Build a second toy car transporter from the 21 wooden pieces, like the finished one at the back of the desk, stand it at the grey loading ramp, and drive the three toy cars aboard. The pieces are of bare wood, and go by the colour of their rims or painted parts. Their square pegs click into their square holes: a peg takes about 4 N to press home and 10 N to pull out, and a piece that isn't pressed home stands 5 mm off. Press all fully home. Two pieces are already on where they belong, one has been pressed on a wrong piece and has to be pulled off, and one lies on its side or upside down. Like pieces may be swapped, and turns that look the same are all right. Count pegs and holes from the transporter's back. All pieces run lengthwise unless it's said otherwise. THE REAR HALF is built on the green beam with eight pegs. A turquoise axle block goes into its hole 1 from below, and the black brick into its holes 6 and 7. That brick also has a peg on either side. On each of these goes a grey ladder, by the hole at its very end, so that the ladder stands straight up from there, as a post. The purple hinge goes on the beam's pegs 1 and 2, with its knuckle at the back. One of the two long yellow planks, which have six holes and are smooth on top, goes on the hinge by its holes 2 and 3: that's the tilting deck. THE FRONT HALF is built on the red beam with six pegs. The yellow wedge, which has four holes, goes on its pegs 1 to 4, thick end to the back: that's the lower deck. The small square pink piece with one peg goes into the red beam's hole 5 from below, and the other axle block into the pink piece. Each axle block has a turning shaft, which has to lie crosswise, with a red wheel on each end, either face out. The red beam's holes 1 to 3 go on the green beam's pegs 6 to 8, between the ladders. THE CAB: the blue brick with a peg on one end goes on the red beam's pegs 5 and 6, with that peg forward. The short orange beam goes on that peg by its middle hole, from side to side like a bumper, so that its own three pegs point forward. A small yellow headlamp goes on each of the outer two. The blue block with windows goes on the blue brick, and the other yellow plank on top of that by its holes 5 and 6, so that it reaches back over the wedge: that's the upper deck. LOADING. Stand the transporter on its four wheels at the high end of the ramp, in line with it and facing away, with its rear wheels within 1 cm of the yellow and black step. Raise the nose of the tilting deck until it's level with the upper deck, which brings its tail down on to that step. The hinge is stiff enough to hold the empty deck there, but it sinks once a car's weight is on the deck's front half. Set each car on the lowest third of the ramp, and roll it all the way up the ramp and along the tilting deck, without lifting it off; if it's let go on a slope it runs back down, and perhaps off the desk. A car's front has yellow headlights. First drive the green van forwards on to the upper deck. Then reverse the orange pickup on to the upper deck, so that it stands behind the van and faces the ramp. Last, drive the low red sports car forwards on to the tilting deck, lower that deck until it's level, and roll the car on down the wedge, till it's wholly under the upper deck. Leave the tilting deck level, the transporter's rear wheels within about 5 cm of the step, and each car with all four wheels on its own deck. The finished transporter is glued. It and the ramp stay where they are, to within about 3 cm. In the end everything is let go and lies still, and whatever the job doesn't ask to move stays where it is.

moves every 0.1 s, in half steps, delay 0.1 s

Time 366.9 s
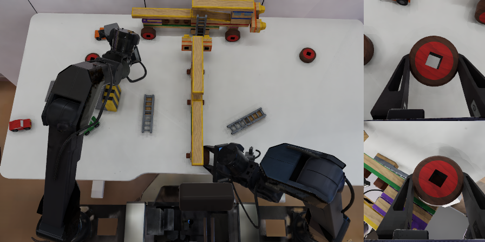C571 R514732300446572544498551414051 L450725384489573568596491525051

R496500498 L533422483509498470490
R496500500 L525440483507498476490
R496498500 L527442479505498474490
R496498500 L531444471502496466490
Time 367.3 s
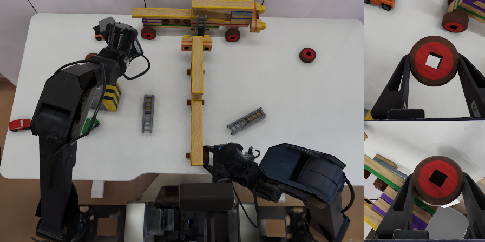C571 R514732300446572543499551414051 L456713381501570571592472526051

L523456479501498478490
L523456477501498478490
R496500500 L532460465497496468490
L536460456494496462490
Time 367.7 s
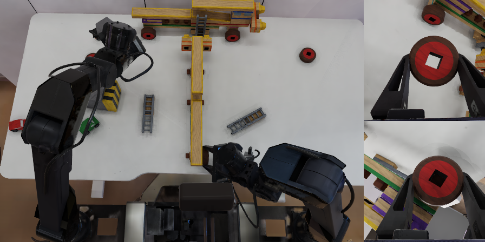C571 R513732300446572543499551414051 L462706376513570570584455529051

L536456454492498462490
L534466451488498465490
L532474451485496467490
L532482449483496467490
